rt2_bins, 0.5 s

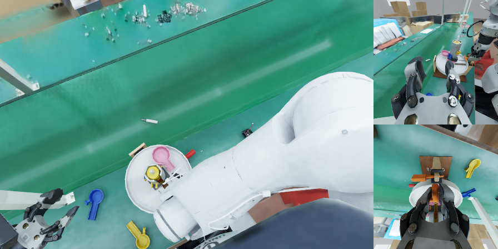R 207 22 190, 0 1 -100, -27 96 1, 16. L 346 270 331, 43 -90 -9, -90 -43 0, 50. Camera 216 4 910, 29 -14 -95, -44 -90 0

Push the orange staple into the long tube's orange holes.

0 134 132 128 128 128 124 255 128 128 128 128 128 128 146
